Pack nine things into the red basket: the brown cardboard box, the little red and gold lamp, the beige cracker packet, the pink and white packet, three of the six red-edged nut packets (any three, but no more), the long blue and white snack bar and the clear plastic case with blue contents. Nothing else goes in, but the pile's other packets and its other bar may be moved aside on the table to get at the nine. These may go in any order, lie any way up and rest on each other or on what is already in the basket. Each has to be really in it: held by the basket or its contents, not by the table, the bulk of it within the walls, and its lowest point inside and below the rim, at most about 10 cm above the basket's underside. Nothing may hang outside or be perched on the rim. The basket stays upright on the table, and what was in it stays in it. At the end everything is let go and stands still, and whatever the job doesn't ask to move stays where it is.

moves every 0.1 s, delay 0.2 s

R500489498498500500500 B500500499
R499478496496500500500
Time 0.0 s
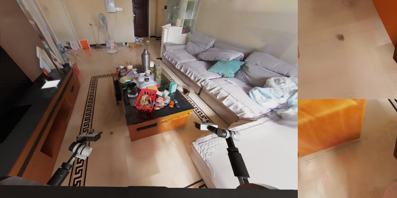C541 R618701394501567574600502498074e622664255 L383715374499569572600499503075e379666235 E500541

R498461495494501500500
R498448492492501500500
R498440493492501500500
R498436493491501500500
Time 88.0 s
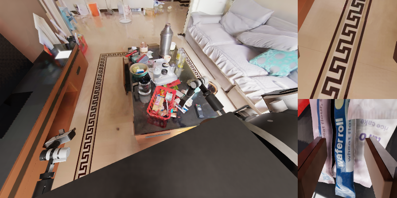C555 R583708377500600500572500570028e635649313 L340709319471569567592499540075e389660189 E477554

R500502499500500500495
R500501500500500500489
R500500500500500500489
R500500500500500500491
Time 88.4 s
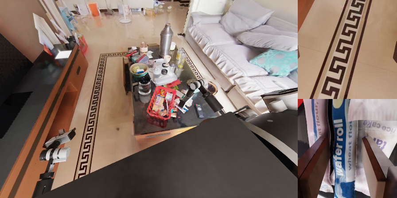C555 R583711376500600500572500570021e635649312 L340709319471569567592499540075e389660189 E477554

R500500500500500500495
R500500500500500500495
R500500500500500500495
R500501500500500500505
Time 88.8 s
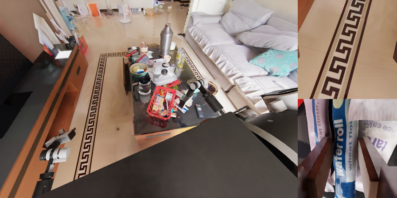C555 R583711376500600500572500570019e635649312 L340709319471569567592499540075e389660189 E477554

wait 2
R507496493498500498500
R514492486495500495500
R517488484493500493500
R518484483491500491500
R519480482488500488500
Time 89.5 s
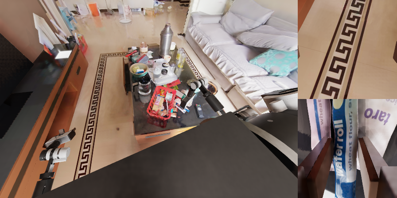C555 R587708372505600494572500570019e636648313 L340709319471569566592499540075e389660189 E477554

R519476482486500486500
R514468487494500493500
R510461492502500501500
R508469494504500503500
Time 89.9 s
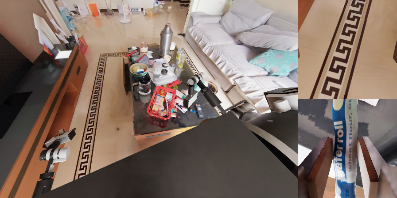C555 R596698363522595477572500570019e634646320 L340709319471569566591499540075e389660189 E477554

R504478497504500504500
R502489498502500503500
hold
hold
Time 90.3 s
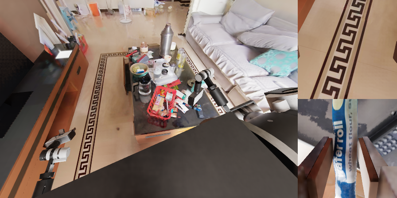C555 R598686361518597481572500570019e639644319 L340709319471569567592499540075e389660189 E477554

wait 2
R500490500502504500500
R499480500503508500500
R482479502506518502500
R466479504510526503500
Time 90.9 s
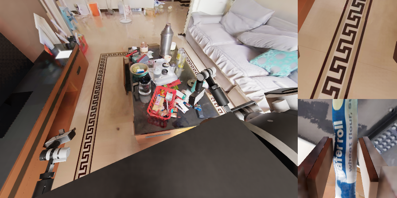C555 R599684360517597482574499568019e639644319 L340709319471569566592499540075e389660189 E477554

R451485504509523502500
R439492505507520502500
R435495505506516502500
R435498504505513502500
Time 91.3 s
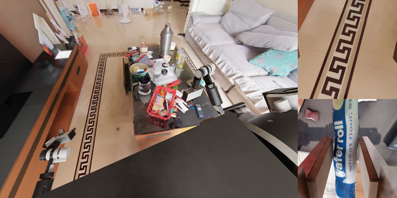C555 R582675362510599490593494536019e623648321 L340709319471569567592499540075e389660189 E477554

R435500504505513502500
R435501503505514501500
R436505503506516501500
R437508504507518502500
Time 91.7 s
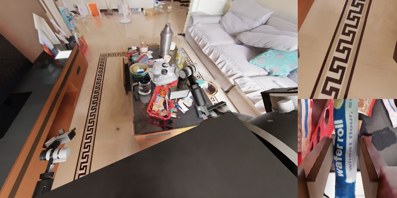C555 R554674365506600497599494512019e599650322 L340709319471569567592499540075e389660189 E477554

R449516502508523502500
R461524501510527503500
R480528499506517502500
R496528497501506500500
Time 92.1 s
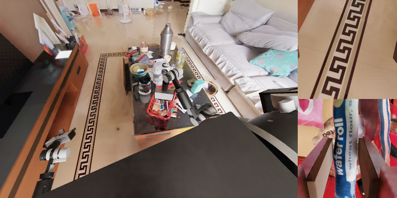C555 R529680368504600509597498478019e581650316 L340709319471569566592499540075e389660189 E477554

R500522498
R500516499
R501508500
hold
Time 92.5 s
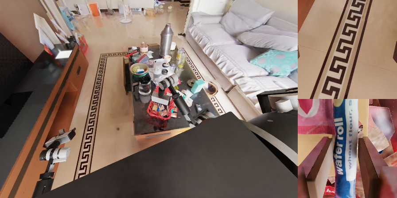C555 R526690367504599512594500467019e579653308 L340709319471569567592499540075e389660189 E477554

hold
hold
R500500500500500500514
R500500500500500500507
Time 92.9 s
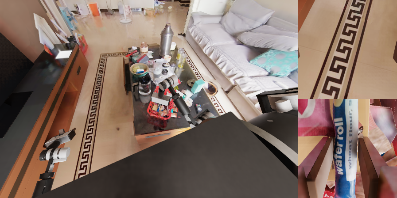C555 R526692367504599511594500467019e579653308 L340709319471569567592499540075e389660189 E477554

hold
hold
hold
hold
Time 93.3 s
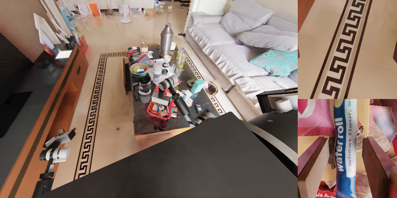C555 R526691367504599511594500467025e579653308 L340709319471569567592499540075e389660189 E477554

hold
R500489500
R500477500
R501464503501499500540
R503454505502499500540
R511449514505500499526
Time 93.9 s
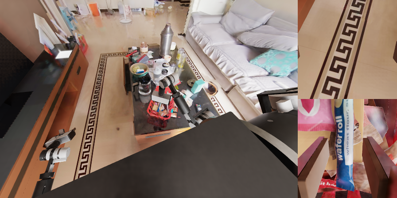C555 R527684367505599511594499467037e578652311 L340709319471569567592499540075e389660189 E477554

R518446522507500499509
R521445524507500499500
R523445524508500498500
R521449523508500498500
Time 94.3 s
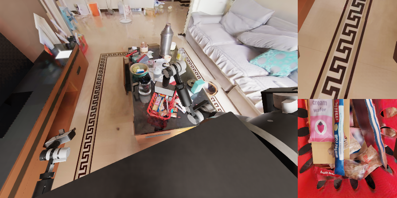C555 R533662373507598518594500467074e576646323 L340709319471569567592499540075e389660189 E477554

R510473513504500499500e495489514 Le500500500
R502494504e490500495 Le500500500
R509480508502500499500
R508480508e497491510 Le500500500
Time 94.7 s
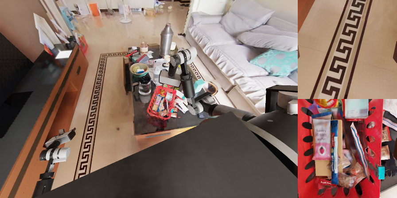C555 R540645380509596526594500467074e576639334 L340709319471569567592499540075e389660189 E477554

R501494504e493500497 Le500500500
R503493503501500500500
R503493503e497498501 Le500500500
R504490504502500500500
